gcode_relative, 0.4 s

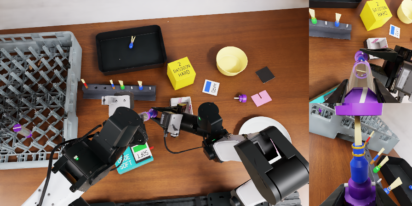R 289 -1 130, 41 89 -17, 82 -28 50, 29. L 237 52 247, 61 -33 -72, -13 -94 33, 26. Camera 21 11 915, 36 -2 -93, -8 -100 -1

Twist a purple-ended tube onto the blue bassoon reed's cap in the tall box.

T1 G91 G1 X0.0 Y0.0 Z0.0 A0.0 B0.0 C0.0 S0.0
T2 G91 G1 X4.5 Y-3.5 Z-8.9 A0.0 B0.0 C0.0 S0.0
